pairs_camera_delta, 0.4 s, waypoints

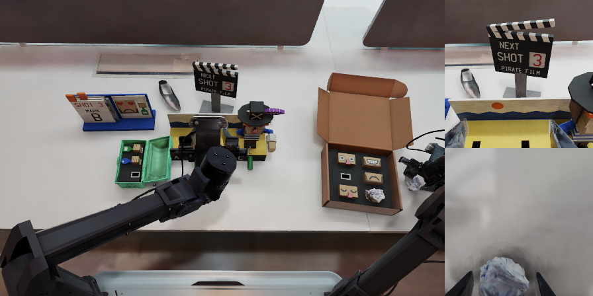R 578 107 915, 3 40 92, 81 53 -25, 46. L -30 -45 729, 1 -71 70, 100 1 0, 56. Camera 876, 1 -46 -89

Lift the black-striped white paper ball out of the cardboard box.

R: position x=+0 y=-5 z=-11 rotation rx=+0.1 ry=+0.1 rz=-0.3 grip=+2 | L: position x=+0 y=+0 z=+0 rotation rx=-0.3 ry=-0.8 rz=-0.1 grip=-1
